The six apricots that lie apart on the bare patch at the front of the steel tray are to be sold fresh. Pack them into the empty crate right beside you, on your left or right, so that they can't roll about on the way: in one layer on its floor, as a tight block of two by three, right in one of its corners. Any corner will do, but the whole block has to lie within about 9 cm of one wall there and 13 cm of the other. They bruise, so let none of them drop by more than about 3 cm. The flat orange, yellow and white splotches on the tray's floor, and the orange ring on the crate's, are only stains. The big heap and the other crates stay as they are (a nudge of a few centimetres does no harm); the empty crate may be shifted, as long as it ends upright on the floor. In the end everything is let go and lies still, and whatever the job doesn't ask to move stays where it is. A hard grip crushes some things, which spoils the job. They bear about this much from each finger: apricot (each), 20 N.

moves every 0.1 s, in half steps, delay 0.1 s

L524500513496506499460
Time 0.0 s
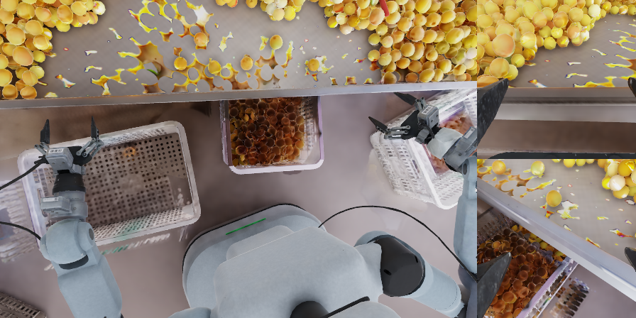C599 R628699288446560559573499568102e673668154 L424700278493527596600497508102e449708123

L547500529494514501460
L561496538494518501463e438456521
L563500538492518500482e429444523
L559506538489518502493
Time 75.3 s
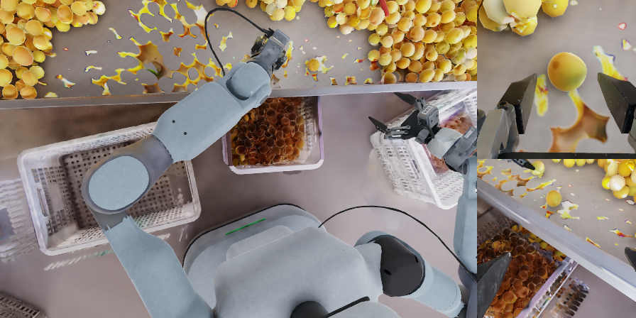C599 R628699288446560559573499568102e673668154 L560721336541570559583497445055e462640238

L507516508500502500493
L507514508e503522503
L502514509e503524503
L507514506
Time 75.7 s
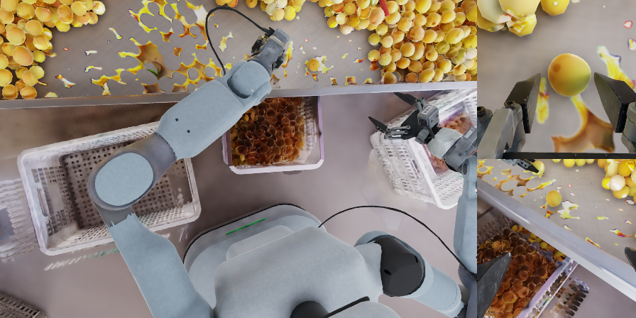C599 R628699288446560559573499568102e673668154 L561724337541570559583498444049e464642239

L505510507
L505504505500500500495
L502500502500500500495
L502500500500500500492
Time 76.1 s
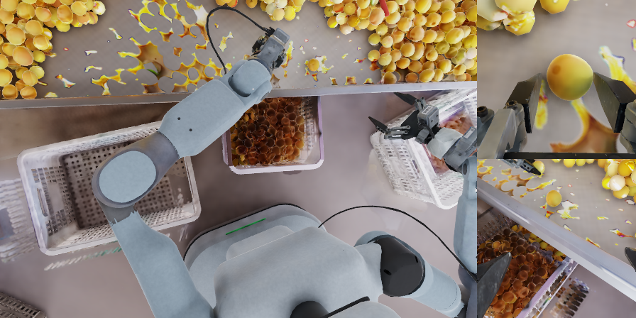C599 R628699288446560559573499568102e673668154 L562726338541570559583497445046e465644239

L500500498500500500492
L500500498500500500492
L500500498500500500492
L500500498500500500492
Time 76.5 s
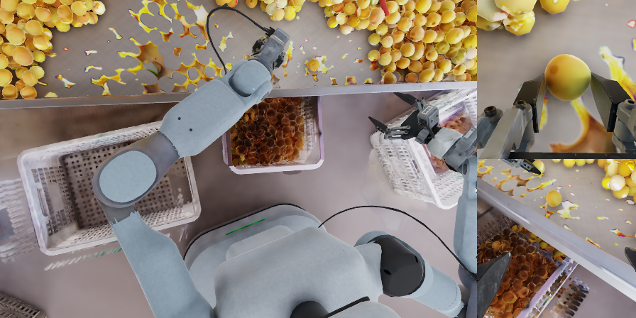C599 R628699288446560559573499568102e673668154 L562726338541570559583497445039e465644239

L500500500500500500495
L500500500500500498506
hold
hold
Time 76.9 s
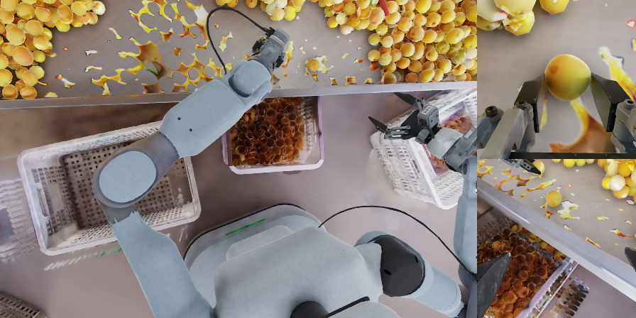C599 R628699288446560559573499568102e673668154 L562726338541569559583497445039e465645239

hold
hold
L496480491
L489462483
L479428473
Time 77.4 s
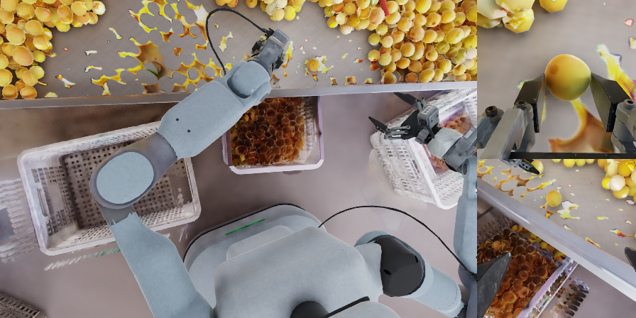C599 R628699288446560559573499568102e673668154 L561724337542569559583497445039e463643238

L473410463
L458406450507502497500
L448416437509502496500
L447450435507502497500
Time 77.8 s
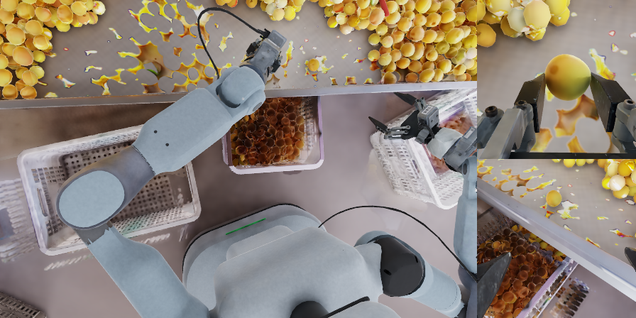C599 R628699288446560559573499568102e673668154 L553708329542568560584497445039e452635232

L458468440
L457482443
L467488464
L467494462
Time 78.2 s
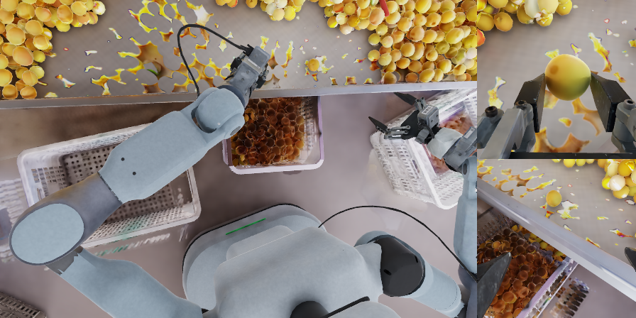C599 R628699288446560559573499568102e673668154 L544702318544566561583497444039e439631220

L457496454500502500500e462474451
L446494447e456470439
L465494464
L467496462502502500500
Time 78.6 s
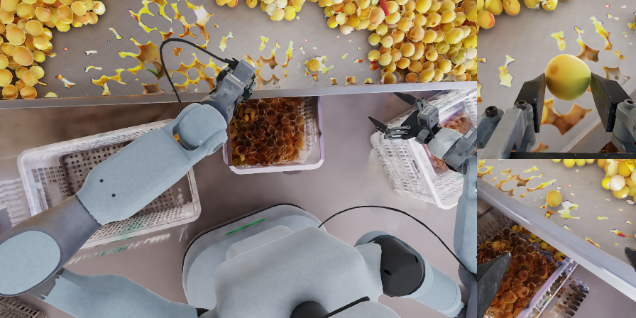C599 R628699288446560559573499568102e673668154 L535701310544566561583497444039e432628211

L459496454
L446496447500502500500
L470498461e477482454
L467502464e479484454
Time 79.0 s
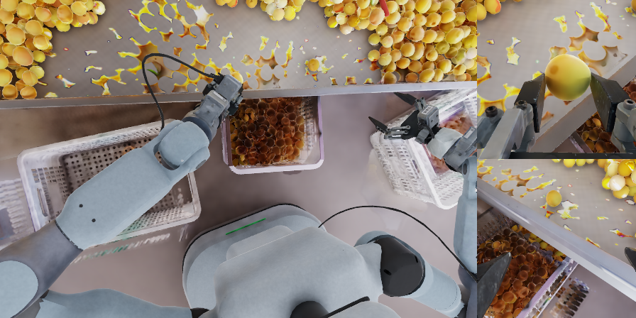C599 R628699288446560559573499568102e673668154 L527701301545566561582497443039e425628200

L459504454
L444506447
L467504462
L469510465500502502500
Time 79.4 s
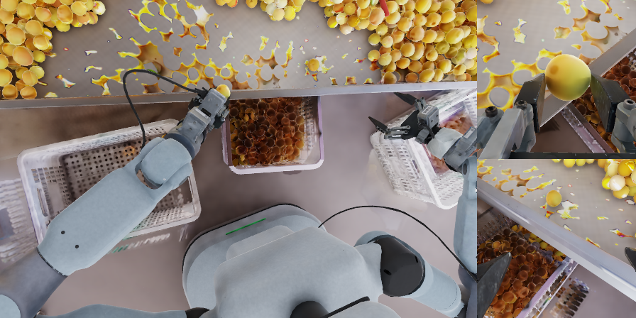C599 R628699288446560559573499568102e673668154 L518702293545566561582497443039e420627189

L460516456
L446524449
L467516464
L470522469e491500457
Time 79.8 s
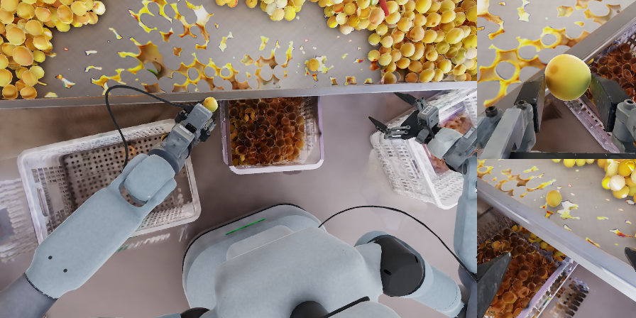C599 R628699288446560559573499568102e673668154 L510705285545566560582498442039e416630177

L463530463e491506449
L450542456
L470528471
L473532474496500499500
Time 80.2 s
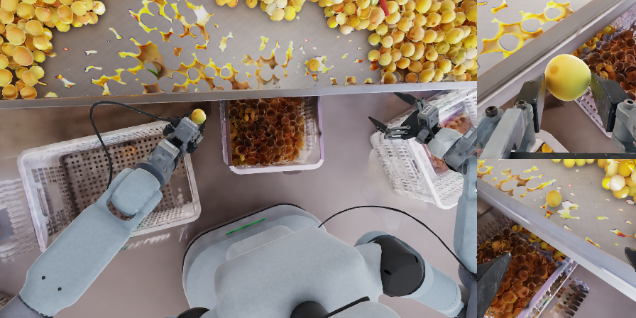C599 R628699288446560559573499568102e673668154 L502711278545566560581498442039e414632167

L468540468
L457554464
L473538476
L477540476498496500500
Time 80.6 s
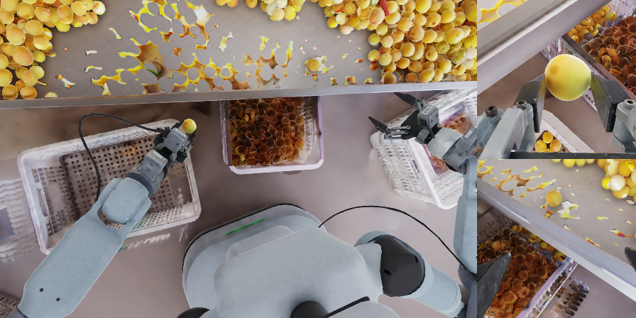C599 R628699288446560559573499568102e673668154 L496719272545567559581497442039e413636158

L470548477
L464564468
L474544480
L475544482
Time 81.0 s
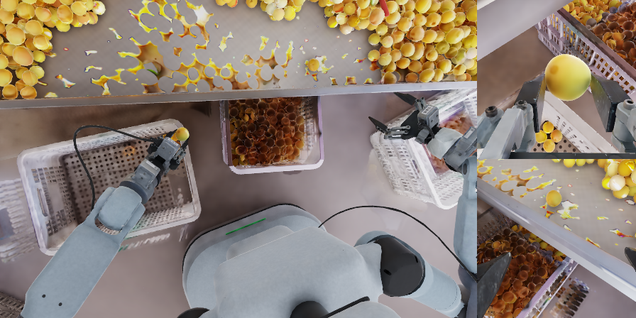C599 R628699288446560559573499568102e673668154 L491728267544567560582497442039e413640153

L473552482500498500500
L465570474
L475548482
L477548485498496502500e500518492
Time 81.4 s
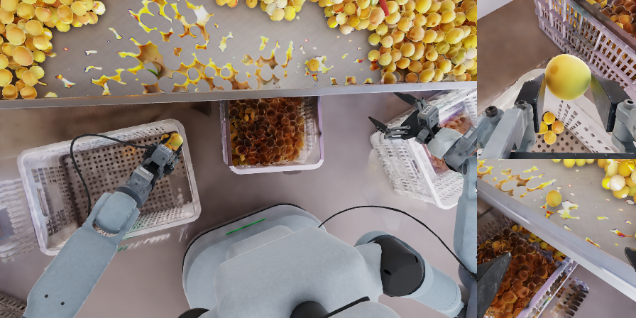C599 R628699288446560559573499568102e673668154 L486738263544567560582497443039e413642151

L475556484e499522494
L468570479
L474548486
L474550488498496502500
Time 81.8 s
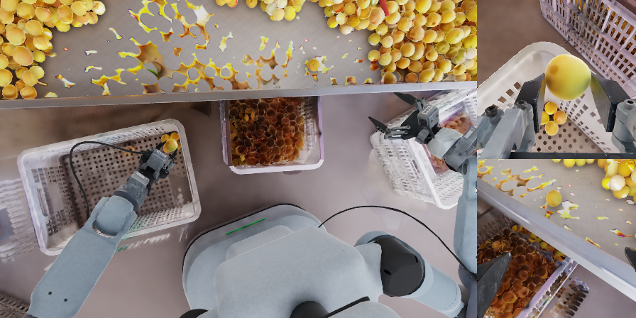C599 R628699288446560559573499568102e673668154 L481748260543567560583497444039e413645150

L475558491
L469574485
L474552488
L473552492
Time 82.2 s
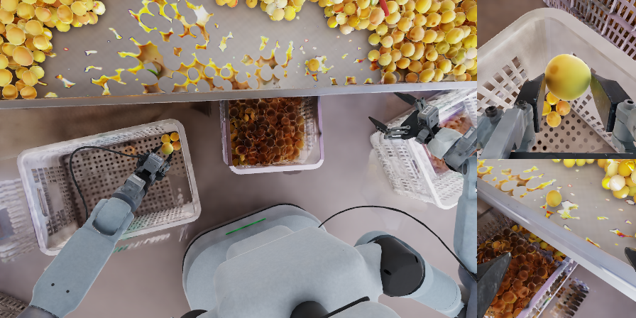C599 R628699288446560559573499568102e673668154 L477759258542568560584497445039e412647154

L474560496500498502500
L467578491e500530527
L477554493e501524513
L476552497
